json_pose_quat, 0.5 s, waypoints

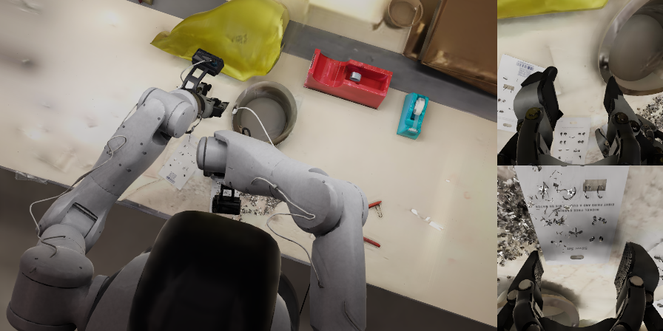R 327 74 8, 0 0 -100, -23 97 0, 83. L 467 142 97, 41 -25 -88, -19 -96 19, 46. Camera 181 -34 1454, 12 4 -99, 30 -95 0
{"right": {"position": [0.327, 0.074, 0.008], "rotation": [0.001, 0.113, -0.994, -0.002], "gripper": 0.083}, "left": {"position": [0.467, 0.142, 0.097], "rotation": [0.113, 0.966, -0.071, 0.219], "gripper": 0.046}}

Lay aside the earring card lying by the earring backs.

{"right": {"position": [0.329, 0.073, 0.010], "rotation": [0.001, 0.112, -0.994, -0.003], "gripper": 0.058}, "left": {"rotation": [0.113, 0.966, -0.071, 0.220]}}
